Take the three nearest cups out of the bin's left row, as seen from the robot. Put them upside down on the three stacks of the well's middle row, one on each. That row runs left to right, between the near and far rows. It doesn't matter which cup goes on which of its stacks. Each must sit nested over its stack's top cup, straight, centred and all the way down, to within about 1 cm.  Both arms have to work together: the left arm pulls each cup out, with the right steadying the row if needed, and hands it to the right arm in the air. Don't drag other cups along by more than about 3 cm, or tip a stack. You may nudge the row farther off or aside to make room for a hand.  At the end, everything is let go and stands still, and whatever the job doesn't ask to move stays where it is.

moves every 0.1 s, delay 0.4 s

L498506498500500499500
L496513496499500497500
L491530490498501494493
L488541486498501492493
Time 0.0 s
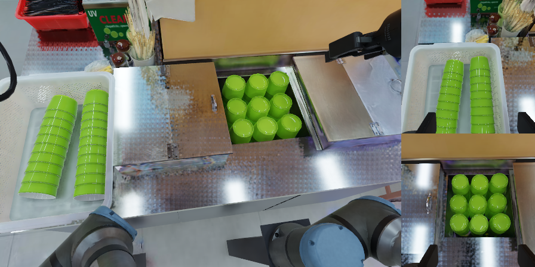C564 R582589339493588546599500514087 L402585316493586550599501512088

L483556481497501489486
L481561479497501488492
L479566477496501487486
L479566477496501487492
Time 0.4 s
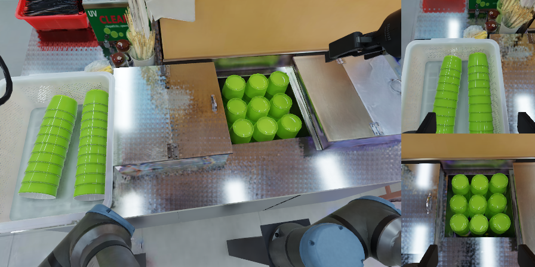C564 R582589339493588546599500514087 L400592314498587549599496512084

L479567478496501486486
L479567478496501486492
L479567478497501486486
L479566477496501487492
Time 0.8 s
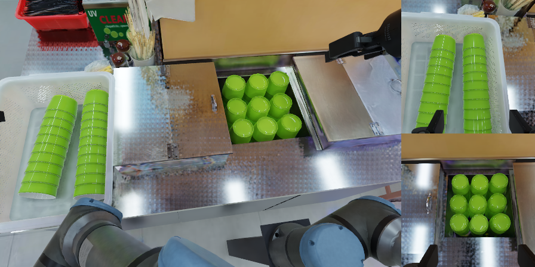C564 R582589339493588546599500514087 L392617305513589545597480511067

L479566477497501487486
L480566477496501487492
L481566477497501487486
L481565478496502488492
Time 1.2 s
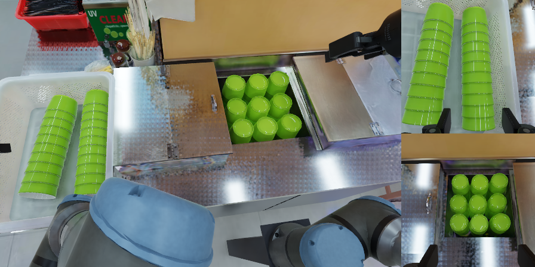C564 R582589339493588546599500514087 L384641297529587541593464511053

L485562480497501490490
L489560482498501493500
L496551485499500496500
L499544488
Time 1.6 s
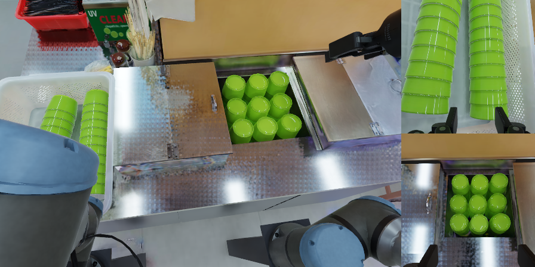C564 R582589339493588546599500514087 L377665288543583536586450511039

L501529492
L501521495
L500509498
L500504499
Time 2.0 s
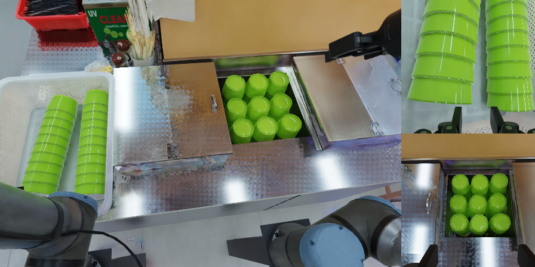C564 R582589339493588546599500514087 L374684283549580534583445512035

hold
hold
L500498499
L500496499
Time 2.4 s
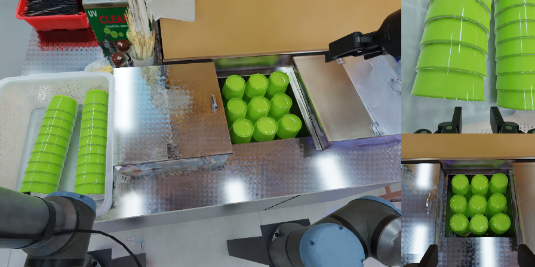C564 R582589339493588546599500514087 L375689282549580534583445512035

L502495499
L504495500
L507501500
L510507501
L510512504
L510513507
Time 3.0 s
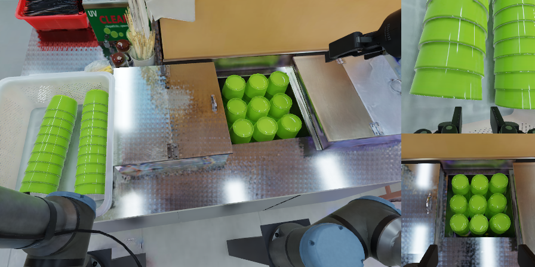C564 R582589339493588546599500514087 L375688281549580534582445512035

L507510510
L505506511
L502502510
L501500509
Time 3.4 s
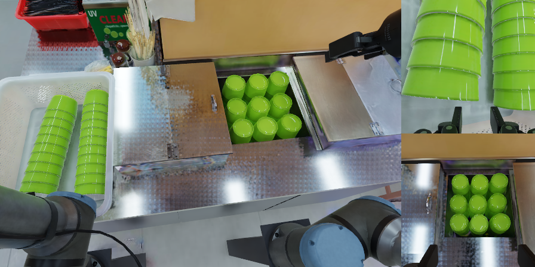C564 R582589339493588546599500514087 L378691282549580534583445512035

L500499503
L501498498501499500500
L501498492
L502498491501498500500
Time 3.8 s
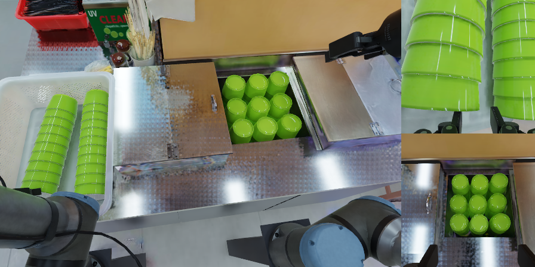C564 R582589339493588546599500514087 L380692286549580534583445512035

L501499492
L501499495
L500500497
L501500499
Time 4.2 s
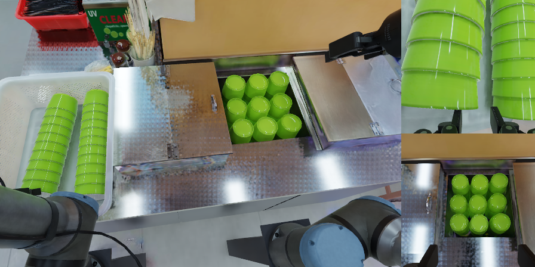C564 R582589339493588546599500514087 L380692285548580536582445512035

hold
hold
hold
hold
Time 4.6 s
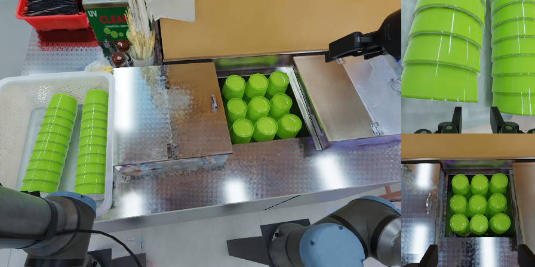C564 R582589339493588546599500514087 L380691283548580536582445513035

L501501500
L502502499
L505506500501499500500
L508509501
L510514505
L510516506
L509515507
L508511505
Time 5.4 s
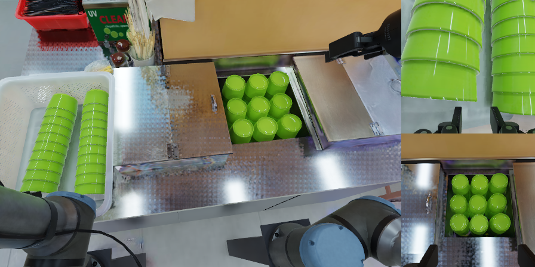C564 R582589339493588546599500514087 L382693283548580537582445513035

L505507504
L504505502
L501503502500500500465
L501501501500500500465
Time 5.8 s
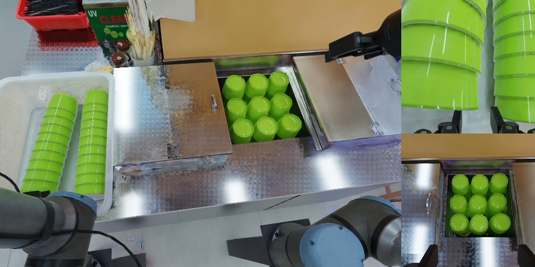C564 R582589339493588546599500514087 L384698285547580537582445513035

L500500501500500500466
L500500500500500500480
L500500500500500500495
hold
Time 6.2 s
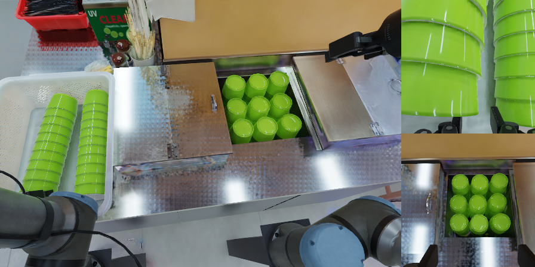C564 R582589339493588546599500514087 L386699285547580537582445513027

hold
hold
hold
hold
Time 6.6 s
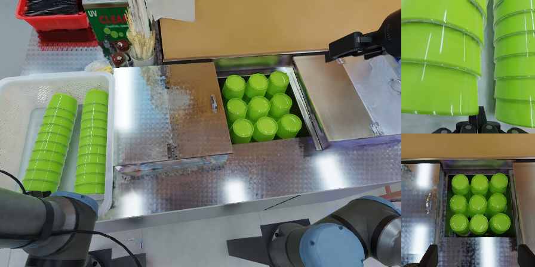C564 R582589339493588546599500514087 L386699286547580537582445513004

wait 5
L500500499
L500499498499500500496
L500498495497500500496
L500497493496499499496
L500496490494500500496
L500495489492500500496
L499493488489500500496
L499492488488500500496
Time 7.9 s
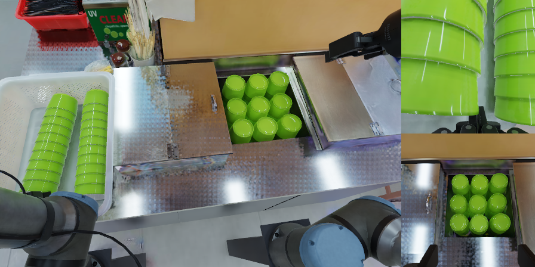C564 R582589339493588546599500514087 L386699284548581535582445515004

L499491487489500500496
L500490486490500500496
L500488488492500500496
L500486490494500500496
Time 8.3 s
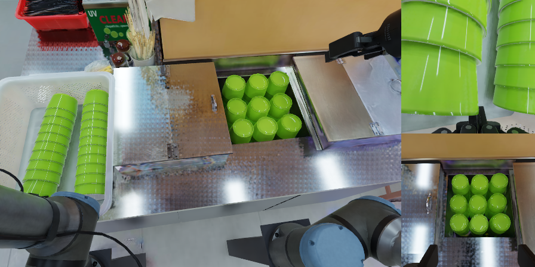C564 R582589339493588546599500514087 L386697280548584525582447522004

L499480493496500500496
L499474495
L499461498
L500453500
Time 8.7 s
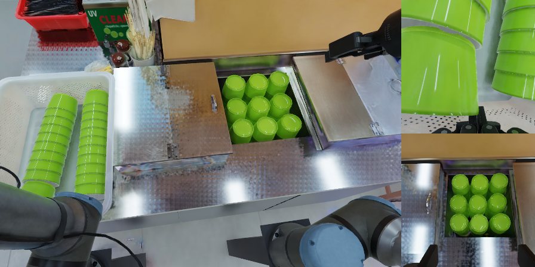C564 R582589339493588546599500514087 L386693275548586516582449527004

L501445502
L504444503501501500496
R494503501498499501500 L516452511505504498496
R489507502496499502500 L527461518509507497496
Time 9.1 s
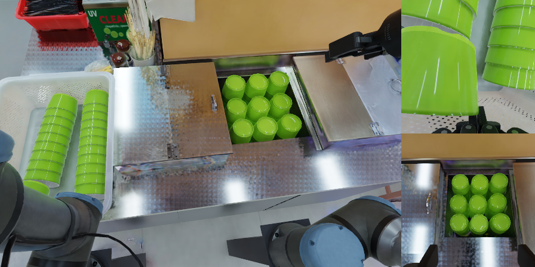C564 R582589339493588546599500514087 L386680274548586514582450528004

R475515504490498505500 L545477530513512495496
R465521505486497507500 L554485535516514495496
R451528507481495510500 L563493540518516493496
R446531508479495511500 L564494540518516493496
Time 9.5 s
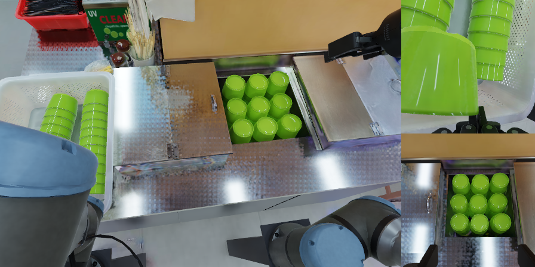C564 R580590340492589544599502515087 L391663277551585516582447522004

R442533509477495512500 L565495541518517493496
R442533509477495511500 L565496541518516493496
R442533509477494511500 L564495541519516492496
R442533508478494512500 L565495541518516492496
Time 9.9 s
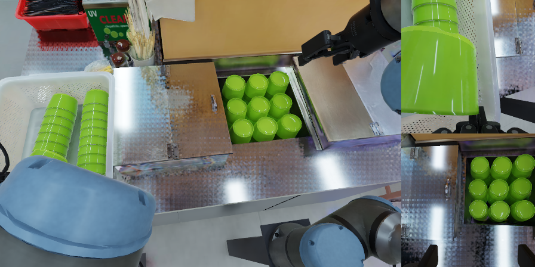C564 R564599342480595524597516518087 L412658291560576523579439495004

R442533508478494512500 L565495540518517493496
R443533508477495512500 L565496540518517493496
R442533509477494511500 L564496540518517493496
R442533509477494512500 L564495540518517492496
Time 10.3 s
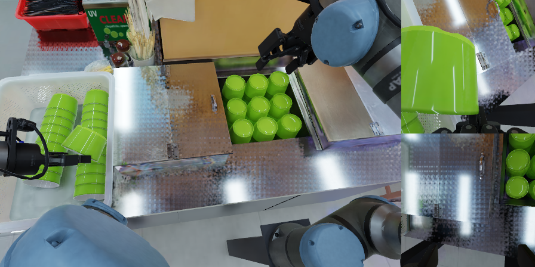C564 R546610344468595498593532518087 L432657304570566526571437468004

R442532509478494512500 L565494540518516493496
R443532509477495512500 L565495540518517492496
R448529508480495510500 L558496537516515493496
R453526507482495509500 L551496533514514494496
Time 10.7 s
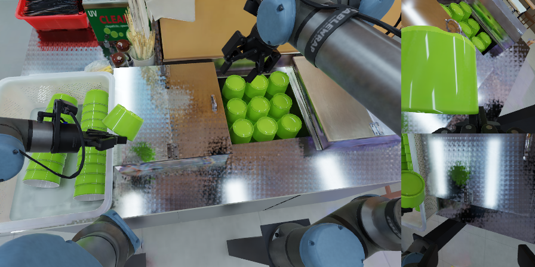C564 R522623348454582466585552511087 L459655321582552523554443438004

R467518505488496506500 L536497523510509496496
R477513504491498505500 L526498516507507497496
R490506502496499502500 L511499507503503499496
R496503501 L505499504
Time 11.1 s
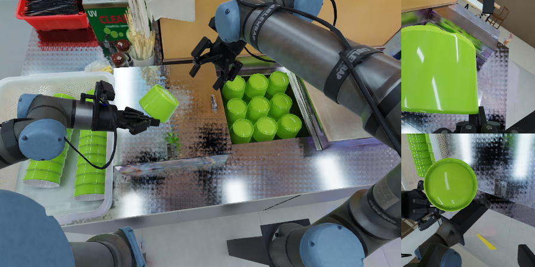C564 R503634350447563443577564501087 L480654334590541516535454418004

hold
hold
hold
R499502499
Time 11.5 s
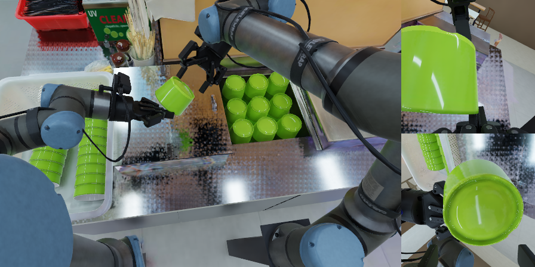C564 R497637351446556437574567497087 L486653338592538512529459414004

R498504498500501501500
R496509495499502502500
R494512492499502502500
R492512492
R491512492500501502500
R491510495
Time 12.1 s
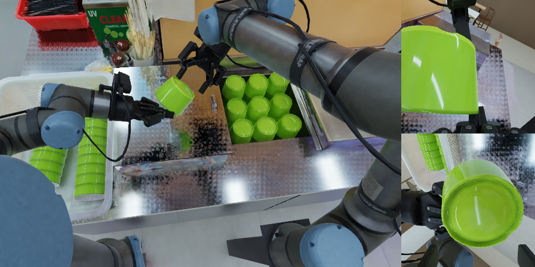C564 R497639351445556438573568496087 L486653338592538512529459414004

R492509496
R494505498
R496504498
R498502499
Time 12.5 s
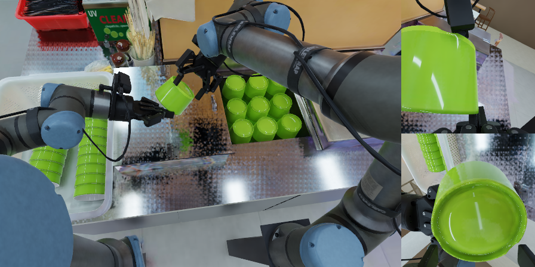C564 R494643348443554438572569495087 L486653338592538512529459414004

hold
R500500499500500500481
R500500499500500500481
R500500500500500500482
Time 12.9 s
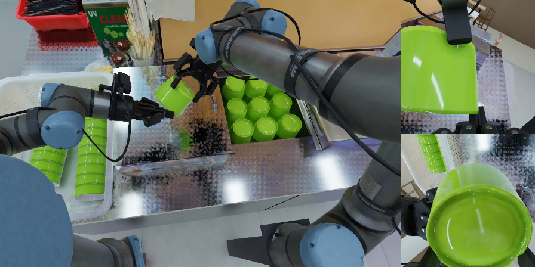C564 R492645348443554438571570495087 L486653338592538512529459414004

R500500500500500500482
R500500500500500500483
hold
hold
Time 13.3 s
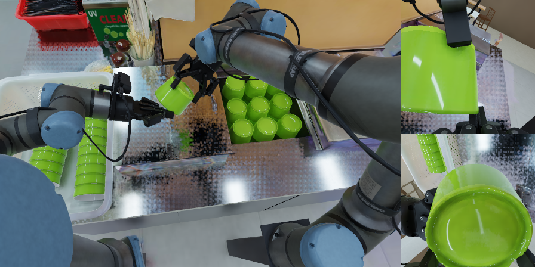C564 R492645348443554438572570495086 L486653338592538512529459414004

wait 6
L500500500500500500531
L500500500500500500531
L500500500500500500531
L500500500500500500520
L500500500500500500508
L500500500
hold
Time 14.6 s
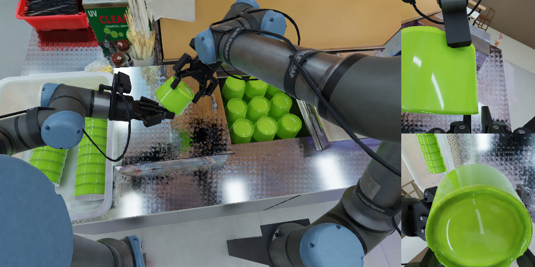C564 R492645348443554438572570495085 L486653338592538513529459414026

L500500499
L500500499
hold
L500501500
L500501500
L499501499
L498500499
L493501497
L488501496
R506502502500502498490 L477502493500499500500
R512505505500504496490 L470503491499498500500
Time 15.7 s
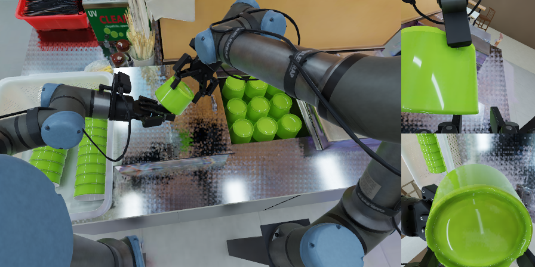C564 R492645348443554438572570495085 L486653338592538513529459414035

R529511512501509491490 L458505486497494501500
R540515518501513487490 L452506482494491502500
R556521524502517482490 L443508477490485504500
R561524527501519480490 L438508475488482504500
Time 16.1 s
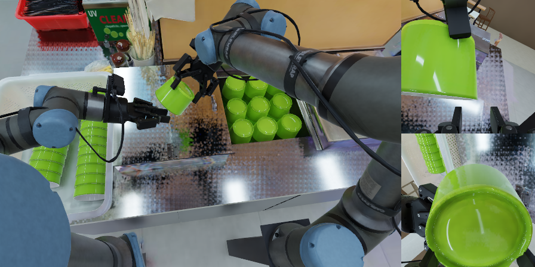C564 R493646348443555439572569494085 L481654337592538513529458414035

R567526529502521479490 L434509473487479504500
R567526530502521480490 L433509473487480504500
R567526530502521479490 L433510473486479505500
R567526530502520479490 L432510473486479505500
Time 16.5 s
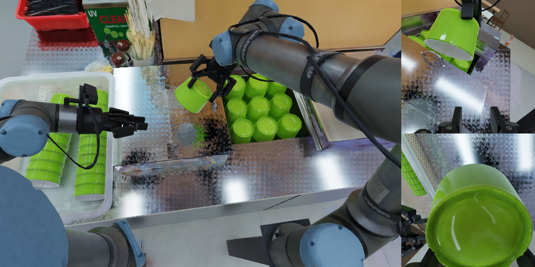C564 R508652355444565449581555482085 L463656330588542521542452423035

R567526529501521479490 L432509472486479504500
R568526529502520479490 L432509472486479504500
R568527528501521479490 L433509472486479504500
R567528528502520479490 L433510472486479505500
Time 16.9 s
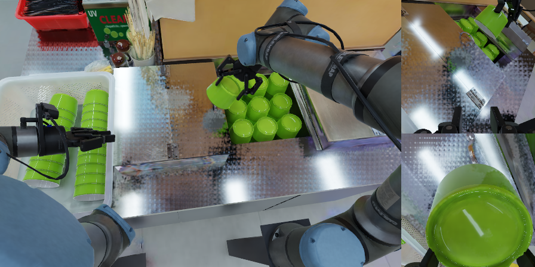C564 R532662366452580465586534461085 L439659320578552535562444445035

R564528526501518483490 L433510472486480504500
R560528525501515485490 L432509472486479505500
R554530519501510491490 L438513473488482504500
R549532516501506494490 L443518473489484504500
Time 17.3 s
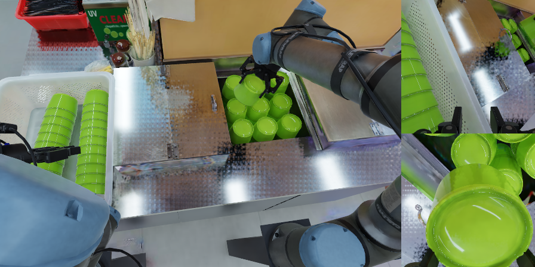C564 R560673377470593478577510437085 L411663309562564545577440478035

R545533512 L456527476493490502500
R544534511 L465533478495492501500
R539530509 L478537482498497500500
R534527509 L484535484
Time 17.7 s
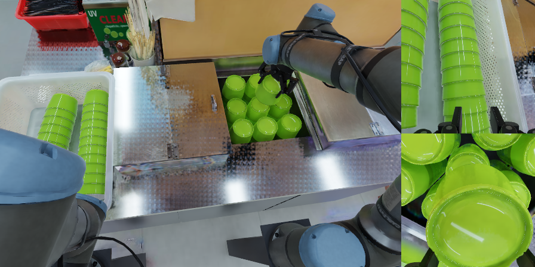C564 R580684385481597483568501427085 L388668299548574547582443506035

R524518506 L491526489
R517513505 L494518492
R508505502 L498509496
R504503502 L499504498
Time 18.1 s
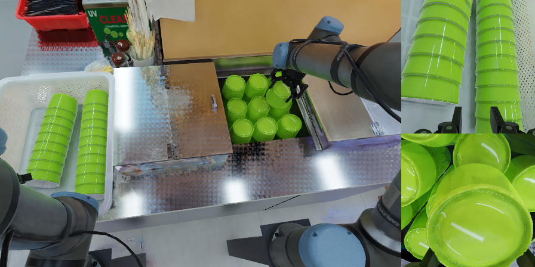C564 R593694388481597483568500426085 L379678292544577547582445514035

R501500501
hold
hold
hold
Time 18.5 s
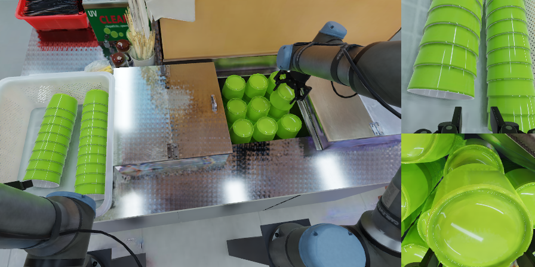C564 R598699389481597483568500426085 L376684290544577547582445513035

R502501502 L502503500
R503503503 L503505501
R507506507 L506511502
R510509509 L509514503
R511512510 L512519505
R510514509 L513520507
R507515506 L512520508
R505515504 L512519509
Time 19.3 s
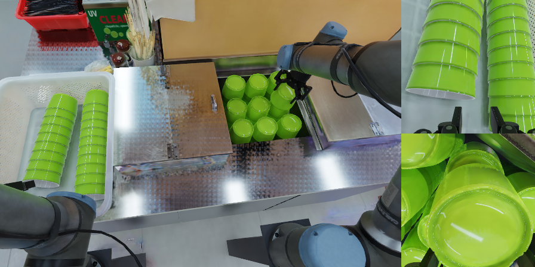C564 R600701391481597483568500426085 L378687290544577547582445513035

R502515501 L510516509
R501515500 L510515509
R500514500 L507511507
R500515500 L506509505
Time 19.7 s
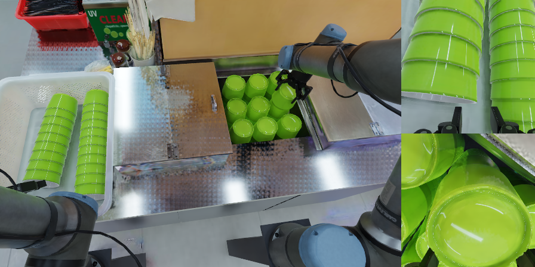C564 R603706394481597483568500426085 L382694293544577547582445514035

R500514499 L504505503
R500513499 L503504502
R500508499 L502502502500501500465
R500506499 L501501501500501500465
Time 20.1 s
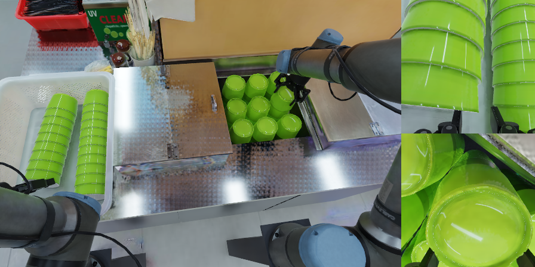C564 R603711394481597483568500426085 L385699295544577547582445513035

R500503499500500500514 L501500500500501500466
R500503499 L500500500500500500480
L500500500500500500495
L500500500500500500495
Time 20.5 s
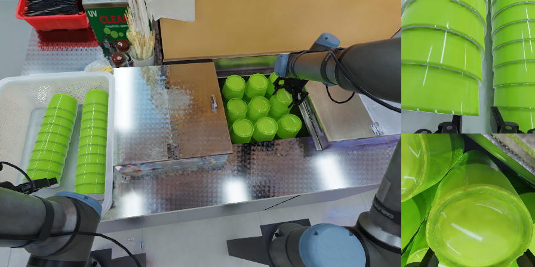C564 R603714394481597483568500426085 L385700296544577546582445513020

L500500500500500500495
hold
hold
hold
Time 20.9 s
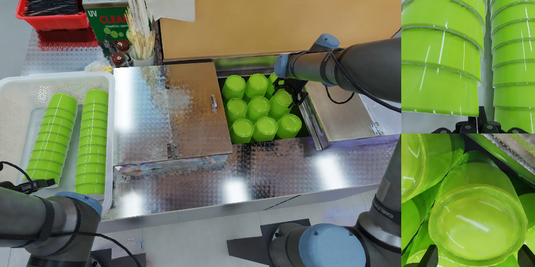C564 R603715394481597483568500426087 L385700296544577546582445513005

R499499499 L500500499
R498497498 L500500498
R496491497 L500499495499500500495
R495484496 L501498493498500500495
R493471495 L501497489496500500495
R493463494 L500497487495500500495
R494451493 L500496485494500500495
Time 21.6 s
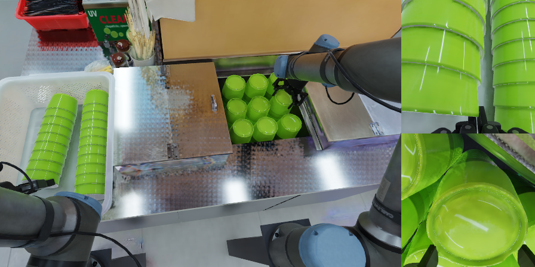C564 R603714393481597483568500426087 L385700295545577546582445513005

R497447491 L499496485494500500495
R496445488500499501500 L500495485495500500495
R494448486500498502500 L500494485495500500495
R484455485500495504500 L500489487496500500495
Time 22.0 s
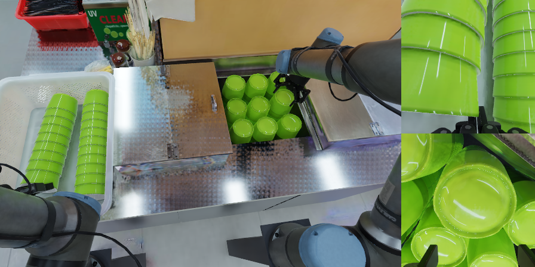C564 R601705391481597483568500426087 L386699292545579542582445516005

R475461485500493506500 L500485490
R462470485499490509500 L499473494
R455475485499489511500 L499465497
R450478484499488512500 L499451499
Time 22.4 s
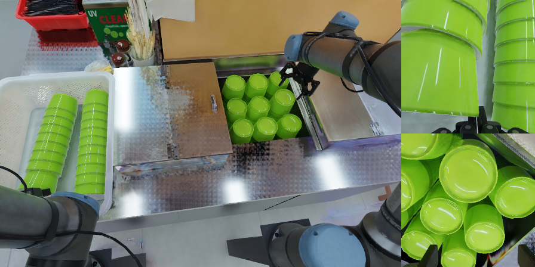C564 R600687387480596482569501427087 L386697286545581537582446519005

R450478484499488512500 L500445500
R450477484499488511500 L508443505502502500495
R451477485499488511500 L516449509504504499495
R451477484500488512500 L533462519508508497495
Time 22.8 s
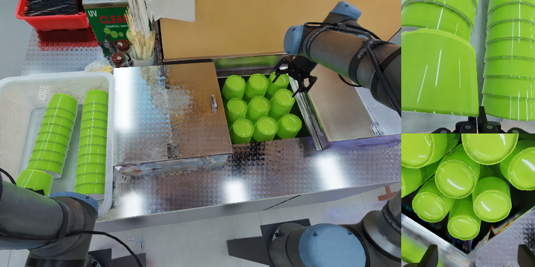C564 R586676381472593478577508436087 L386687284545582535582446520005

R451478484500488512500 L545472525511511496495
R450477484500488512500 L560484532514515495495
R450477484499488511500 L566489535516517494495
R451477485499488512500 L570492537517518493495
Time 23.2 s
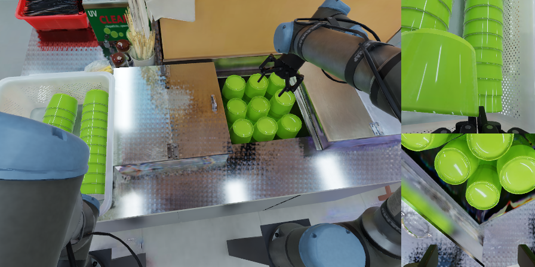C564 R567668375461587471584520450087 L391666287548580537582444514005

R451477485499488512500 L569492537517518493495
R451477485499488512500 L570492536517518493495
R450476485499488511500 L570492536517518494495
R450476485500488511500 L570492536517518493495
